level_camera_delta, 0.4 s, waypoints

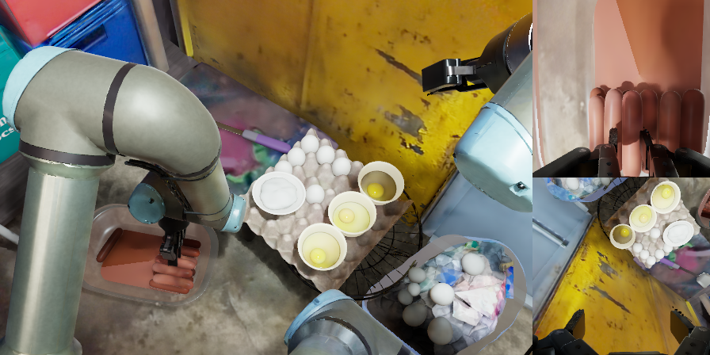R 263 505 400, -1 88 48, -100 2 -7, 87. L -216 1178 391, -9 89 -45, 17 46 87, 26. Camera 1232, 1 89 46, 100 -1 0

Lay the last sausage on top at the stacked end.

R500500500500500500501 L452398523534462500510
